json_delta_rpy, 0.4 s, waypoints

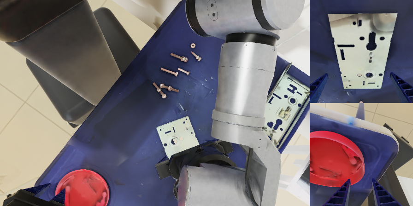R 254 -236 52, -15 21 -97, -81 -58 0, 36. L 364 69 36, -16 5 -99, -26 -96 0, 103. Camera 314 7 694, -14 10 -99, 58 81 0

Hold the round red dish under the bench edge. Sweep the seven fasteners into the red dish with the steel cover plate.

{"right": {"position": {"x": -1.2, "y": -2.8, "z": -30.2}, "rotation": {"roll": 0.0, "pitch": 0.0, "yaw": -4.8}}, "left": {"position": {"x": 1.0, "y": -8.8, "z": -21.3}, "rotation": {"roll": -0.3, "pitch": 0.5, "yaw": -0.5}}}
